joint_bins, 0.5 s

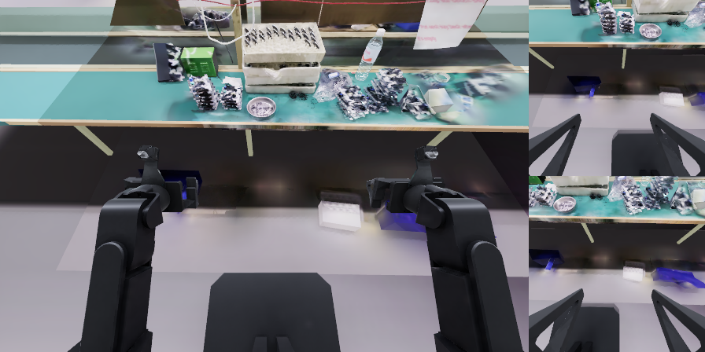R joints 14 13 -9 -122 -16 0 64, 445 -283 209, 70 1 -71, 0 -100 -1, 99. L joints -13 -8 4 124 8 1 -65, 448 247 214, 72 1 -70, 0 -100 -1, 99. Torso joints 12. Base. Camera 219 24 647, 50 1 -87, 0 -100 -1

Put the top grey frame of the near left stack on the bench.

128 128 128 128 128 128 128 253 128 128 128 128 128 128 128 252 128 148 131 125
